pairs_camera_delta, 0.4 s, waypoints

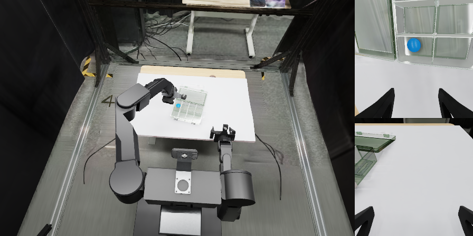R 271 65 1332, 4 -62 79, 100 4 -2, 99. L -37 -119 1370, 12 28 95, -26 93 -24, 54. Camera 1251, 1 -49 -87

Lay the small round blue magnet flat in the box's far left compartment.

R: position x=-1 y=+2 z=+1 | L: position x=+4 y=-5 z=-6 rotation rx=+0.2 ry=+0.6 rz=+0.2 grip=+1
